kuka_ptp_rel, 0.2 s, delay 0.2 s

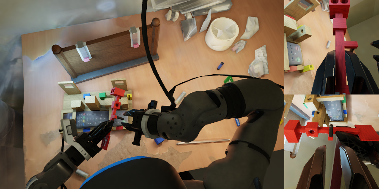R joints -66 -67 41 -50 -63 -53 48, 219 -27 173, 51 50 -70, -80 58 -16, 17. L joints -12 40 -4 -22 -99 51 1, 237 16 127, 40 -90 -16, -39 -33 86, 12. Camera 90 -14 687, 32 -14 -94, -40 -92 0

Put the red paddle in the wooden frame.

R: PTP_REL {A1 -0.14, A2 -0.14, A3 -0.11, A4 -0.02, A5 0.23, A6 -0.01, A7 -0.02}
R: GRIP(18.1)
L: PTP_REL {A1 0.19, A2 0.01, A3 0.01, A4 -0.08, A5 0.20, A6 -0.08, A7 -0.20}
L: GRIP(0.0)
